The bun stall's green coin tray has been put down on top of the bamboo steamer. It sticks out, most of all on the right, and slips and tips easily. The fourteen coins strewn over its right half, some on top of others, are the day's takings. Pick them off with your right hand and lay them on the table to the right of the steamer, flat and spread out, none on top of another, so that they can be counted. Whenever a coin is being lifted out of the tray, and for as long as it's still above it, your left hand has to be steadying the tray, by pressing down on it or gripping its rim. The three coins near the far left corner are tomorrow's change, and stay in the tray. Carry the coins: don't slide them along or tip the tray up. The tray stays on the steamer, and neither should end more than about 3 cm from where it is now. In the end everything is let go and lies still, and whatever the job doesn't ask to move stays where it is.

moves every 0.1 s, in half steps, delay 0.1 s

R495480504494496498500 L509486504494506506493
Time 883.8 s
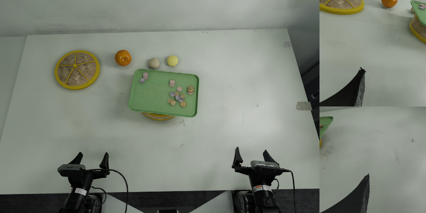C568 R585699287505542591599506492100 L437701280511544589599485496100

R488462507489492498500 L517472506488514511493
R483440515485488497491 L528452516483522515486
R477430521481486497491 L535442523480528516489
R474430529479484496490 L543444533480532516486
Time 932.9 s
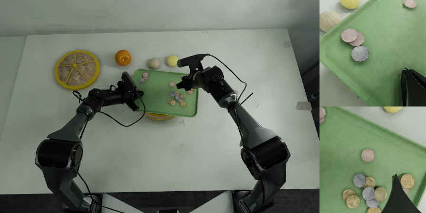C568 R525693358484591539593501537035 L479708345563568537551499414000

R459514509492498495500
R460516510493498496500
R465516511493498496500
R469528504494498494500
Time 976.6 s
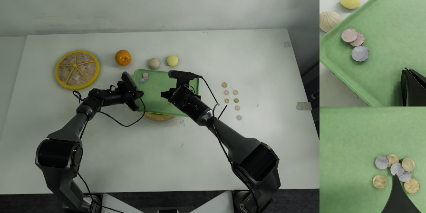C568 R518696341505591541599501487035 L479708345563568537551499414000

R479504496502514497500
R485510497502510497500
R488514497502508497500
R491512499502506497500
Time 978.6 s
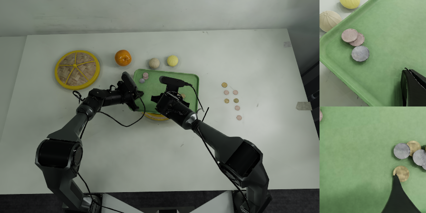C568 R513702339509591541598500480035 L479708345563568537551499414000

R503498502
hold
hold
R497514508
R491528513
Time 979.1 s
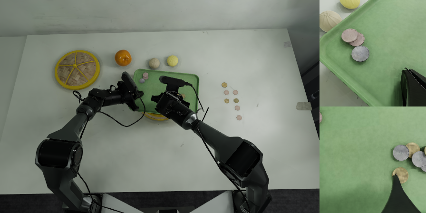C568 R513702339509590542598499480035 L479708345563568537551499414000

R491536513
R494534513
R496526509
R501522506
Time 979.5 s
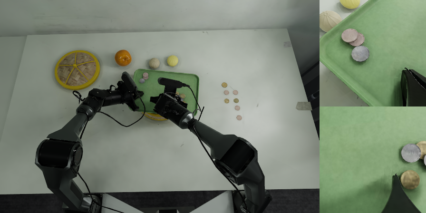C568 R511708340509590542598499480035 L479708345563568537551499414000

R502512504500500500495
R503506502500500500495
R503506499498500499495
R503506499498502499495
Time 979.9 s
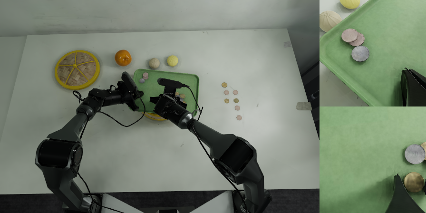C568 R511709341509590543598500481029 L479708345563568537551499414000

R503506499498502499495
R504506500498502499495
R504506500498502499495
R503506499498502499495
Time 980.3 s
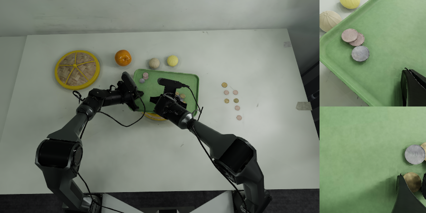C568 R511709341509590543598500480023 L479708345563568537551499414000

R503482499500502500495
R504458500500502500495
R504438500502502501508
R504424500
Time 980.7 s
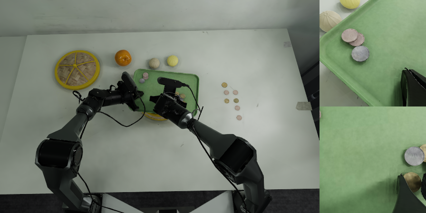C568 R511706342509590543598500480023 L479708345563568537551499414000

R502446497
R503474495
R502498494497500501500
R502506494
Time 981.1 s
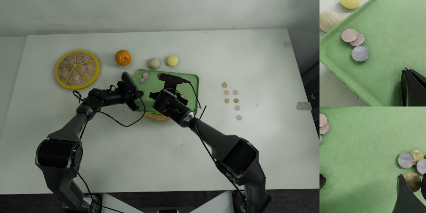C568 R511701342510589544598500479023 L479708345563568537552499414000

R502510494496500500500
R502508494
R499504494
R499504494
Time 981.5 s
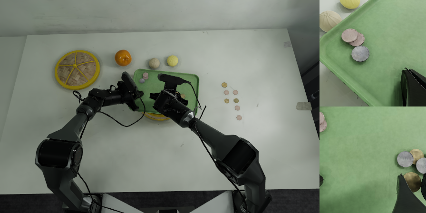C568 R512702341510590543598499479023 L479708345563568537552499414000

R500504496
R498504496
R498504496
R498502496
R498502496
R498502496
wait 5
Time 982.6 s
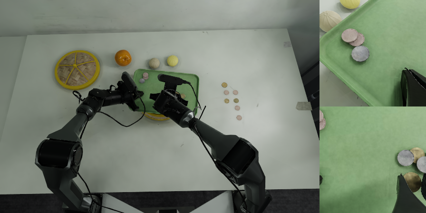C568 R511702341510590542598499479023 L479708345563568537552499414000

hold
hold
hold
R532496499500492500500
R560494499500486500500
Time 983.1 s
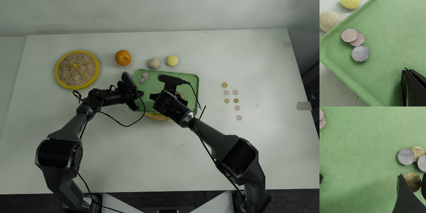C568 R512703340510590542598498481023 L479708345563568537552499414000

R572490499500484500500
R581484504503484502500
R583482504503482502500
R583482504503480502500
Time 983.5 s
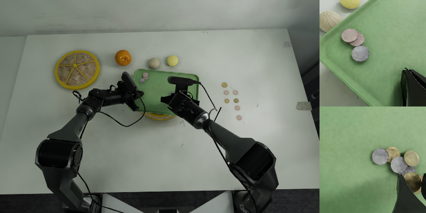C568 R525703339506591541600497491023 L479708345563568537552499414000

R584484502503478502500
R584484502505478503500
R584484502505480503500
R584492502503480502500
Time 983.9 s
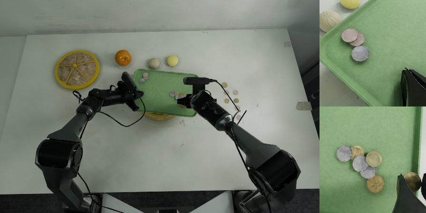C568 R539702339501591541600498503023 L479708345563568537552499414000

R584500502503478502500
R583506501503478502500
R580514502506478502500
R577522502506478502500
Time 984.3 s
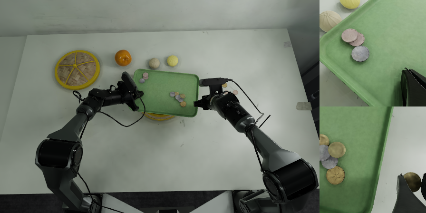C568 R553704338495592540599499515023 L479708345563568537552499414000

R574528503506478502500
R572532503506478502500
R572534503506480502500
R571536505506480502500
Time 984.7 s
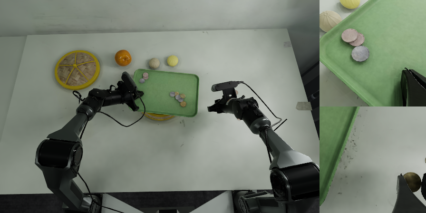C568 R564711338489591539596500528023 L479708345563568537552499414000

R563536505504482500500
R559540505504482500500
R546542503503486499500
R537542502503490499500
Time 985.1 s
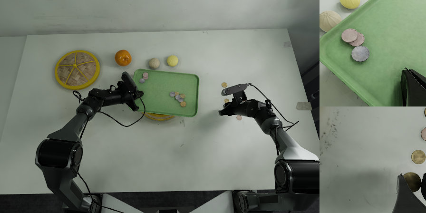C568 R573717338483591539592500539023 L479708345563568537552499414000

R525542502
R519542503
R514536504
R509530504
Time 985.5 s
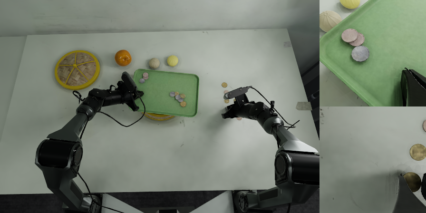C568 R576724338482590539591500541023 L479708345563568537552499414000

R508518503503504499514
R509508501500504500513
R507504500500504500506
R507502500
